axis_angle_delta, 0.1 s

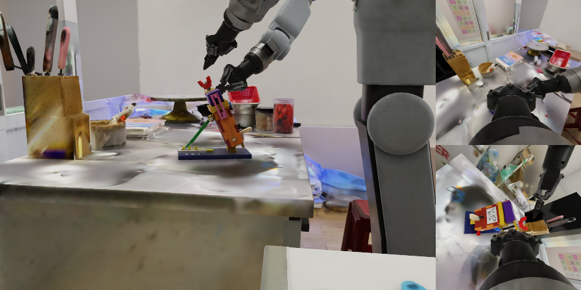R 480 -77 165, 60 61 -52, 65 1 76, 0. L 493 -46 250, 55 -54 -64, -67 -74 4, 0. Camera 256 1110 236, 17 -97 -18, -99 -17 0

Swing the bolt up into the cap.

right position: 0.0 0.0 0.0; rotation: -0.78 -0.08 -0.62 0.1
left position: -0.2 0.0 0.4; rotation: 0.36 -0.79 -0.50 9.0
